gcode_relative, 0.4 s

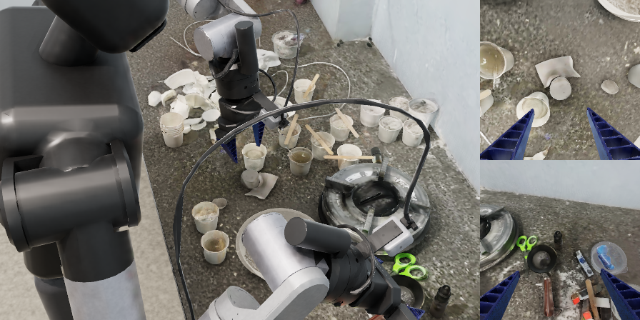R 437 -294 180, 79 13 -60, 18 -98 1, 103. L 327 164 92, 10 -20 -97, -87 -50 1, 71. Camera 43 -738 979, 20 69 -70, 96 -28 0

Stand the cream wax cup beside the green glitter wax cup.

T2 G91 G1 X14.2 Y19.1 Z-3.5 A-0.2 B-0.8 C-3.0 S76.3
